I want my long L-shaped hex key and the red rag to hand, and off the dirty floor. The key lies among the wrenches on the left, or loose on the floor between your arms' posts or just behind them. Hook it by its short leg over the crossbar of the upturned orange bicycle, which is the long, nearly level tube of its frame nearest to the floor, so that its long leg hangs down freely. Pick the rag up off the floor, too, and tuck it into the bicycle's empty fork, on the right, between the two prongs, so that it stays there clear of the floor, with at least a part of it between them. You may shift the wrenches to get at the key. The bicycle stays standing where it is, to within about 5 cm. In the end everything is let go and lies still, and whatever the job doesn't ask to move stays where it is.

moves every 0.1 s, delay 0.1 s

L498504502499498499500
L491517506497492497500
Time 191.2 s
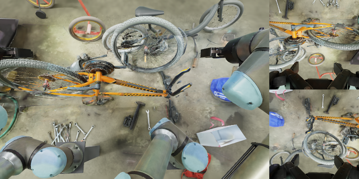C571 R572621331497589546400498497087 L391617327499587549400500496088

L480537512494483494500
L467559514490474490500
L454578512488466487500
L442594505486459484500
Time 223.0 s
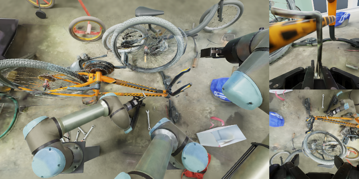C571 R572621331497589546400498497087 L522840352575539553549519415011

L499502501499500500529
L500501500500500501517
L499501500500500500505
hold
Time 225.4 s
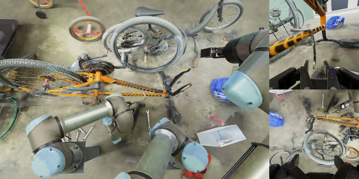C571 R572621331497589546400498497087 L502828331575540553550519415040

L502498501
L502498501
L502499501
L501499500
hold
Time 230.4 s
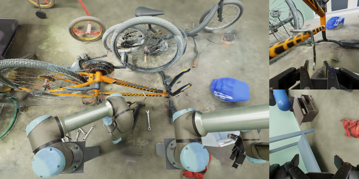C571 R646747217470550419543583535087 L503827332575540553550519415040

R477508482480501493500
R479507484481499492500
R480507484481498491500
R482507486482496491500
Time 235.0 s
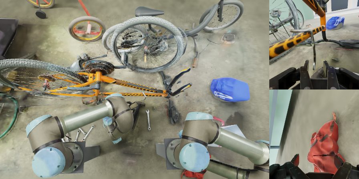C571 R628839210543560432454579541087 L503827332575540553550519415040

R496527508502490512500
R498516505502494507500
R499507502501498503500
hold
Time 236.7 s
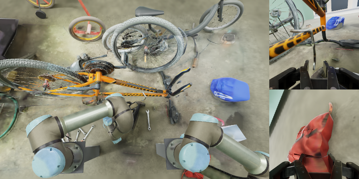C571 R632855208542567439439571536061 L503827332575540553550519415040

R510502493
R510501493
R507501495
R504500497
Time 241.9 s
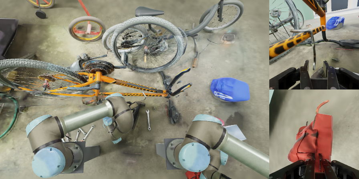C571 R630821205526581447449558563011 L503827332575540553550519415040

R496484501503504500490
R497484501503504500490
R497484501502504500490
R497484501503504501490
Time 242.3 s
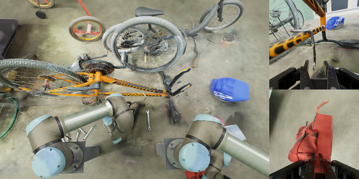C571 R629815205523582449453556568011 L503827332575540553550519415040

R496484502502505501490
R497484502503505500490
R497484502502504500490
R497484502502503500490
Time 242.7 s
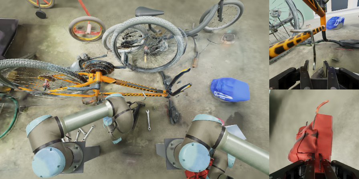C571 R628809206520584450456553572011 L503827332575540553550519415040

R497483502502503500490
R497483503502504500490
R498483503502504500490
R498484503502504500490
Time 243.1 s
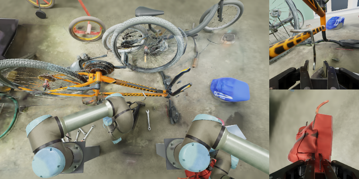C571 R626803207518586451460551576011 L503827332575540553550519415040

R498486502501503500490
R498486502501503500490
R499485503501503500490
R499483504502504500490
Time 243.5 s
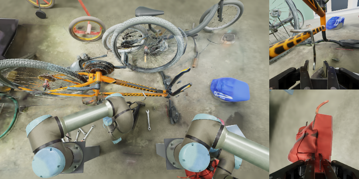C571 R626798208516586452463550578011 L503827332575540553550519415040

R499484504502503500490
R499484504501503500490
R498484504501503500490
R500488503
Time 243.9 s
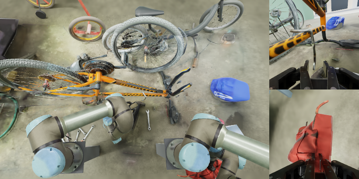C571 R625792209514587453466548581011 L503827332575540553550519415040

R499488503501502499490
R500488504501502499490
R500484506501503499490
R501484506501503500490
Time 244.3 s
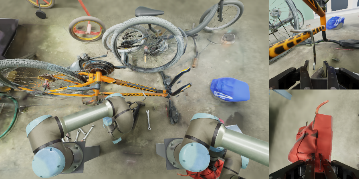C571 R625787210513588454469548582011 L503827332575540553550519415040

R500484506501503500490
R500485505501503500490
R500485506501502499490
R501485506501502499490
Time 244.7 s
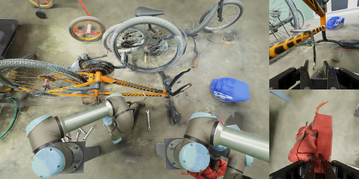C571 R625782212512588455472547584011 L503827332575540553550519415040

R501485507502502499490
R502486508502502500490
R502485508502502500490
R501487507501502500490
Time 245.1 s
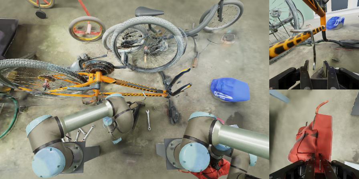C571 R626777215511589456475545586011 L503827332575540553550519415040

R501487506501502499490
R501487508501502499490
R501485509
R501486510501502499490
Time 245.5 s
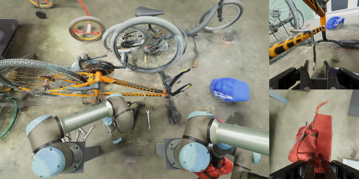C571 R626772218511590458477544587011 L503827332575540553550519415040

R501486508501502499490
R501488508
R500488509502501500490
R500488510502501499490
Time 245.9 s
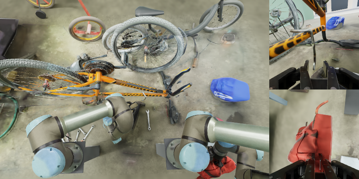C571 R626767221511590459479543588011 L503827332575540553550519415040

R501487511
R500487511502502499490
R500487511
R501487511
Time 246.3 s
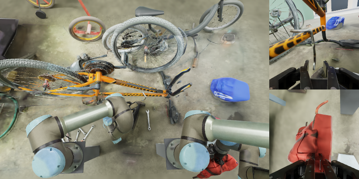C571 R626762225511591461481541589011 L503827332575540553550519415040

R501492508
R500492507501501500490
R499492508502501500490
R499489512503501499490
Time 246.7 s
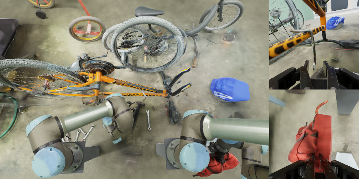C571 R626759228511592462482540590011 L503827332575540553550519415040

R499489513
R498488513502501500490
R498489513502501500490
R500491509
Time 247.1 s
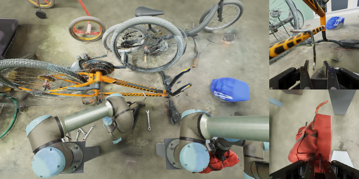C571 R625755232511593464483537591011 L503827332575540553550519415040

R498492510502501499490
R496491511
R496490513502501500490
R496490514
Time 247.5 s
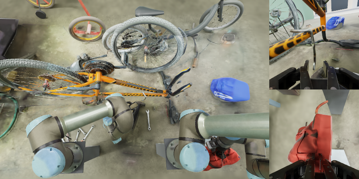C571 R624752236511593466485535592011 L503827332575540553550519415040

R497491513502501500490
R496491514
R496490513503501500490
R497493510
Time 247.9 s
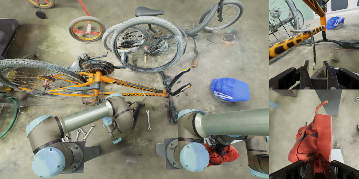C571 R623749241510594468486533593011 L503827332575540553550519415040

R497493509
R495494510501500501490
R493492513502501501490
R494493513
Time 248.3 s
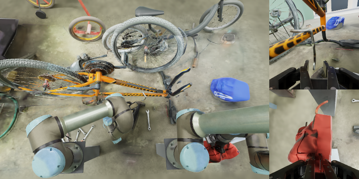C571 R621746245509595470486531594011 L503827332575540553550519415040

R494492513502501500490
R493492513502500500490
R493492513503500501490
R493494512
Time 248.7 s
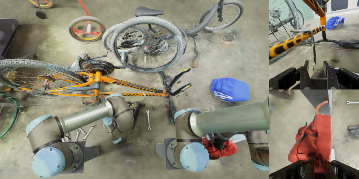C571 R619743249509596472487529595011 L503827332575540553550519415040

R493494511502501501490
R493494512
R491494512502501501490
R490494513502500501490
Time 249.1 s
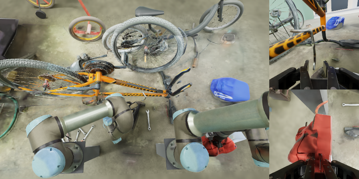C571 R616741254508596475487526596011 L503827332575540553550519415040

R490494512503500501490
R490494513
R490494512502500502490
R490494512
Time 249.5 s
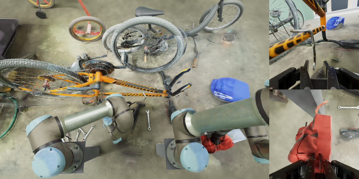C571 R612739258506597477487523596011 L503827332575540553550519415040

R490494511502501502490
R489495511
R489495511502501501490
R488495512502500501490
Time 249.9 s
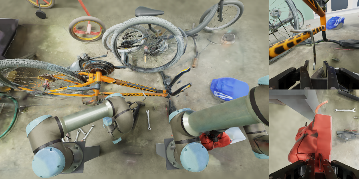C571 R609737262504598479488521597011 L503827332575540553550519415040

R488495511502500502490
R487495511502500502490
R488495511
R489495511502501501490
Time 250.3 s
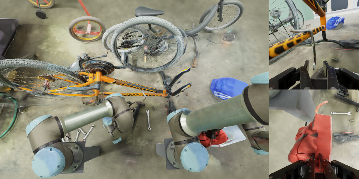C571 R604735266502598482487519597011 L503827332575540553550519415040

R488495510502500502490
R488495510502500502490
R486495510502500502490
R486496510
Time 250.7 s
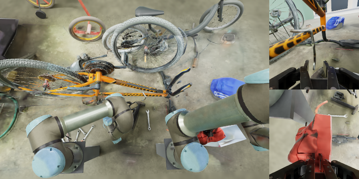C571 R600733270500599484487516598011 L503827332575540553550519415040

R486496509502501502490
R486496509
R487495509501500503490
R487495510501500502490
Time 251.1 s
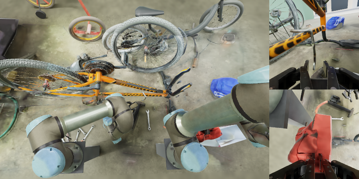C571 R595732273498599486488514598011 L503827332575540553550519415040

R487495510502500502490
R486496509502501502490
R485496508
R486496508501501502490
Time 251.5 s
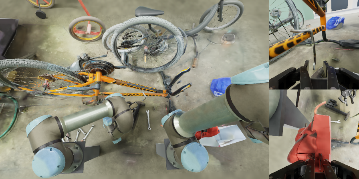C571 R590730277496599488488511599011 L503827332575540553550519415040

R486496509501500502490
R486496508
R486496509501500502490
R487496508
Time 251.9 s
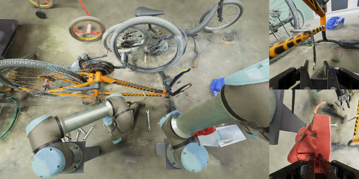C571 R585729280493599489488510599011 L503827332575540553550519415040

R486495508502500502490
R486495508501500502490
R485495508501500503490
R486496508
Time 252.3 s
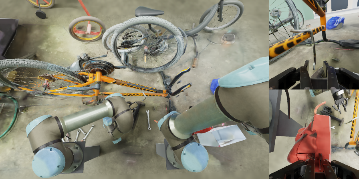C571 R580727283491599491488508599011 L503827332575540553550519415040

R486496507501501502490
R486496508501501502490
R486496508502501502490
R486496508
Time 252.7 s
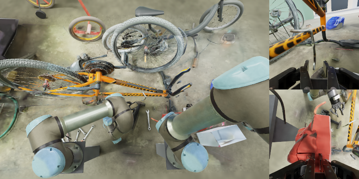C571 R575726286488599492489507599011 L503827332575540553550519415040

R486496507501500502490
R485496507
R486496508501500503490
R486496508
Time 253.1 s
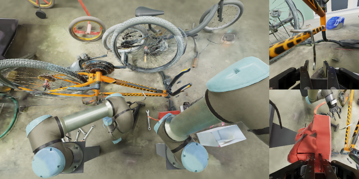C571 R570725288486599493489505599011 L503827332575540553550519415040

R486495508502500502490
R485495507
R486495508501500502490
R489497506
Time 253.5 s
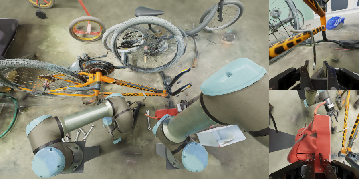C571 R565723291484599495489503599011 L503827332575540553550519415040

R490497507501500502490
R488497506
R486495508502500502490
R486495509
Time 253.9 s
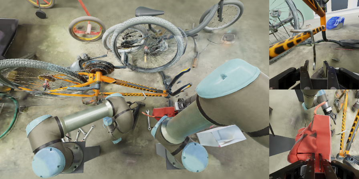C571 R561722293482598496489502599011 L503827332575540553550519415040

R486495509501500502490
R486495509501500502490
R486495508
R491497506
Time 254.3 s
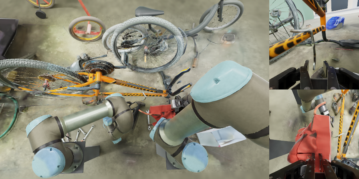C571 R556720296480598497489500599011 L503827332575540553550519415040

R491497506501500501490
R490496507
R486495509502500502490
R487495510
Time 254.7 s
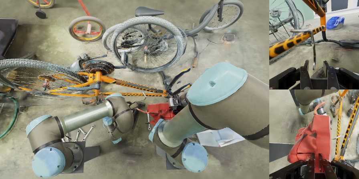C571 R552719299478598499489499599011 L503827332575540553550519415040

R487495510502500502490
R487495510
R487495510502500501490
R491496507
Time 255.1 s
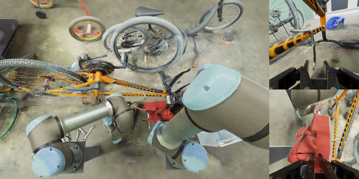C571 R547717302477597501489497599011 L503827332575540553550519415040

R491496507
R491496508501499501490
R488495511
R488495511501500501490
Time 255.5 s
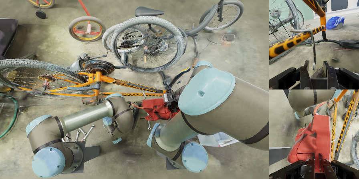C571 R544716305476597502488495599011 L503827332575540553550519415040

R487495511501500501490
R488495511
R488495511502500501490
R492496507
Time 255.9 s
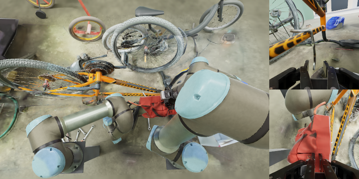C571 R540714309475597504488493599011 L503827332575540553550519415040

R492496507
R492496510
R489495513
R490495513501500500490
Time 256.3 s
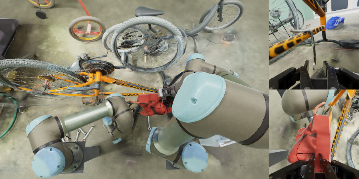C571 R537712312475597505489492599011 L503827332575540553550519415040

R490495512
R490495512502501500490
R491496510
R493496511501501499490
